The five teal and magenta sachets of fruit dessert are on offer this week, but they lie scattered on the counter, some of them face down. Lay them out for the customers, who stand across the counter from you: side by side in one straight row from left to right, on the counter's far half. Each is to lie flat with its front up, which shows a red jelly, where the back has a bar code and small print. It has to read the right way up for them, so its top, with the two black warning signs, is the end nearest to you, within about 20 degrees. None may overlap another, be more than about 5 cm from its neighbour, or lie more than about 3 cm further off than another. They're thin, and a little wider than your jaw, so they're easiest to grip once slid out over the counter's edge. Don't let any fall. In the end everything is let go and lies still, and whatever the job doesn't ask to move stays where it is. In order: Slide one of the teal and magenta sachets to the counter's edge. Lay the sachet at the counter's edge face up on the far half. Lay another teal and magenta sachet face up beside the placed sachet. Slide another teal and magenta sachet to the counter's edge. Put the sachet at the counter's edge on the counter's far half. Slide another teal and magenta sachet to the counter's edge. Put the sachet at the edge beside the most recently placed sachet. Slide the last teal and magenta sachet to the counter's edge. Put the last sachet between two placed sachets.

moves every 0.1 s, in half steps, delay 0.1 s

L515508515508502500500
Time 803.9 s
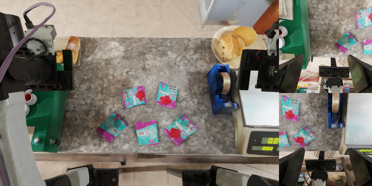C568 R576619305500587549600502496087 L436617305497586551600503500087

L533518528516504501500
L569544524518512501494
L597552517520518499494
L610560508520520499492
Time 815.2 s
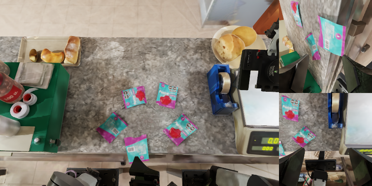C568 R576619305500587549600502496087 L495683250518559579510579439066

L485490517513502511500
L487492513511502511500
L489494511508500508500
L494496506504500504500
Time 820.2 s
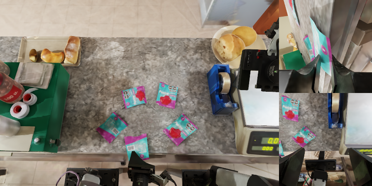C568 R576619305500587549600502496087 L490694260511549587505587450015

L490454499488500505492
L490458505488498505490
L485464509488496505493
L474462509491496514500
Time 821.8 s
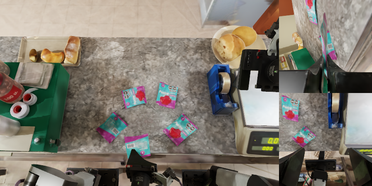C568 R576619305500587549600502496087 L491675261513554583509583445004

L496502500
hold
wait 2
L499492516493486488496
L500484532483474473496
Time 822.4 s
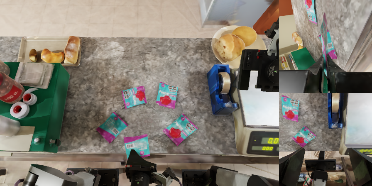C568 R576619305500587549600502496087 L490675261511555583510582444004

L503470558477454451496
L514464571474444432496
L526462581478436421496
L535460586483434415496
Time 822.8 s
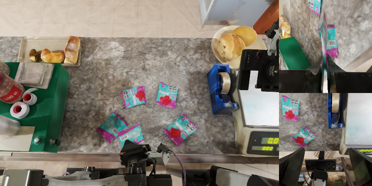C568 R576619305500587549600502496087 L484670273498563578548569446004

L539462590487434413496
L539464596493432411496
L541464602499430406496
L542464608505428404496
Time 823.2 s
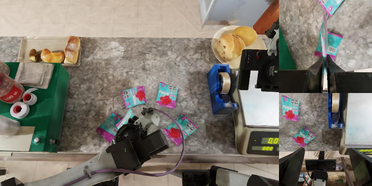C568 R576619305500587549600502496087 L480666287489570571585544470004

L544466617511428402496
L545468625517426403496
L545472631523426403496
L543470638529424403496
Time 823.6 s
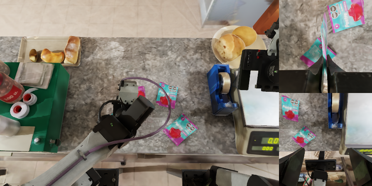C568 R576619305500587549600502496087 L477666301485573566599510511004

L540470648535424402496
L538468656541422402496
L533470660547422402496
L529468666553422403496
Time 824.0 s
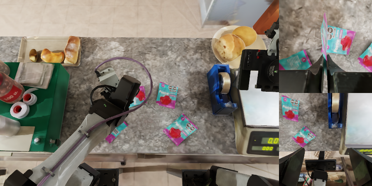C568 R576619305500587549600502496087 L475669317482573566583475551004

L523472665557424405496
L517476667561424407496
L514486653559432417496
L510494641556438425496
